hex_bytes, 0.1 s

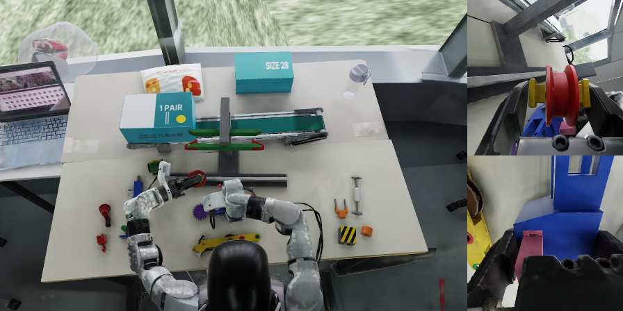R -11 1029 318, 3 100 -2, -17 2 99, 60. L -124 952 397, 84 23 49, 41 -86 -30, 50. Camera 1063, -1 90 45, 100 2 0

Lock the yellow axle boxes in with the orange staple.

8068047FF800800800C1D800800800800800800EA9
